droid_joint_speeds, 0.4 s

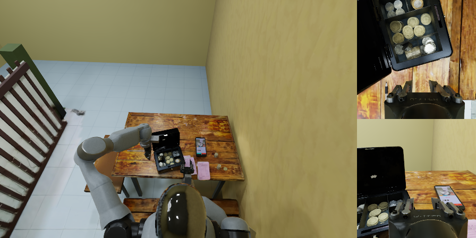R joints -58 66 -25 118 36 -21 64, 501 -56 122, 95 -1 -30, -1 -100 0, 39. L joints 133 55 -72 -84 -48 32 56, 521 212 104, 0 -4 -100, -100 -2 0, 37. Camera -117 16 1252, 66 0 -75, 3 -100 3

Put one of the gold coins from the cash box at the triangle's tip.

[0.00, 0.00, 0.00, 0.00, 0.00, 0.00, 0.00, 0.61, 0.04, 0.43, 0.02, 0.20, -0.32, 0.09, -0.08, 0.64]
